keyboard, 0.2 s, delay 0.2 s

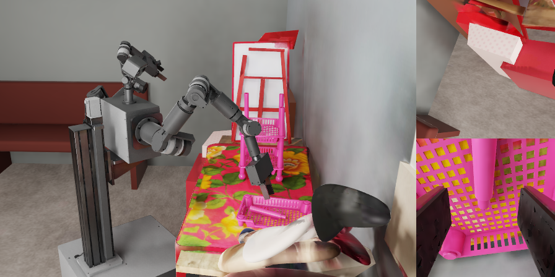R 254 829 1593, 33 93 -16, 46 -1 89, 40. L -274 509 2530, 62 63 48, 25 42 -87, 86. Base. Head -47 33. Camera 947, 0 34 94, 100 0 0

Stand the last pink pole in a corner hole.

R> d5 f32 s2 k1 e1 l1 x1 B 0 0 -0.1
